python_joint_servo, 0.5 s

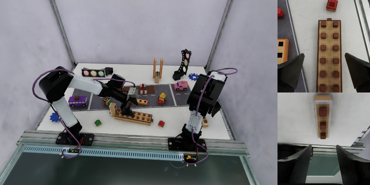R joints -32 78 54 -64 1 -40, 151 -430 83, 1 -3 -100, 14 -99 3, 53. L joints -46 87 42 1 43 35, 176 -17 79, -12 -85 -51, -99 15 -2, 88. Camera -459 -83 819, 72 5 -69, 6 -100 -1
right.servo_j([-0.564, 1.364, 0.943, -1.122, 0.011, -0.696])
right.gripper.move(0.053)
left.servo_j([-0.799, 1.517, 0.728, 0.019, 0.742, 0.614])
left.gripper.move(0.088)

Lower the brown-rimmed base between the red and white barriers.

right.servo_j([-0.581, 1.387, 0.933, -1.122, 0.000, -0.700])
left.servo_j([-0.797, 1.518, 0.709, 0.020, 0.779, 0.623])
